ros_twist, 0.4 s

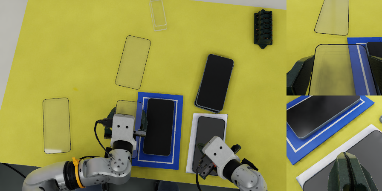R 208 -168 43, 48 58 -66, 77 -64 -1, 0. L 285 23 37, 87 -6 -49, -5 -100 2, 70. Camera 144 -25 976, 20 1 -98, 7 -100 0

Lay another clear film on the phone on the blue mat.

right_twist: {linear: {x: 0.000, y: 0.000, z: 0.000}, angular: {x: 0.00, y: 0.00, z: 0.00}}
right_gripper: {position: 0.000}
left_twist: {linear: {x: 0.016, y: -0.106, z: -0.003}, angular: {x: 0.01, y: -0.01, z: 0.04}}
left_gripper: {position: 0.060}
